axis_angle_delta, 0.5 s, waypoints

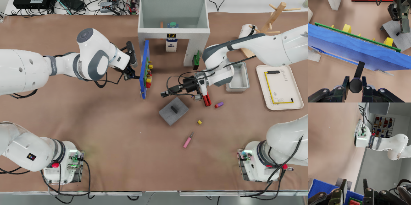R 281 -19 184, -29 93 -22, -30 13 94, 30. L 381 141 210, 8 -38 -92, -97 -23 1, 23. Camera -89 21 1043, 35 1 -94, 0 -100 -1

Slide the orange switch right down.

right position: 15.2 1.0 -0.3; rotation: 0.33 0.37 -0.87 37.2; gripper: 3.0
left position: 0.0 0.0 0.0; gripper: 0.0
